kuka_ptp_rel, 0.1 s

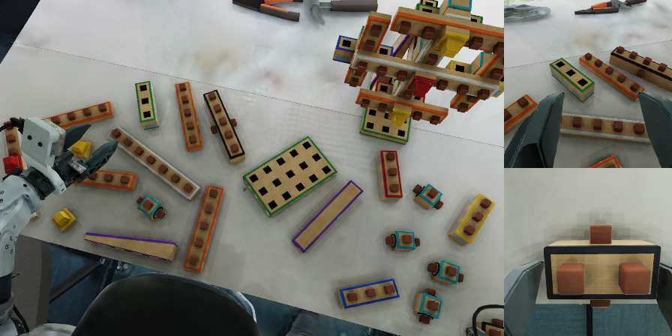R joints 14 -68 -23 15 30 54 47, 157 -430 15, 32 1 -95, -2 -100 -2, 79. L joints 5 50 37 -22 -47 44 -29, 301 278 143, 90 -30 -31, -31 -95 1, 55. Camera 90 -33 687, 37 9 -92, 24 -97 0

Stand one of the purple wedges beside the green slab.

R: PTP_REL {A1 0.14, A2 0.04, A3 -0.08, A4 -0.05, A5 -0.02, A6 -0.11, A7 0.03}
R: GRIP(82.4)
L: GRIP(55.6)
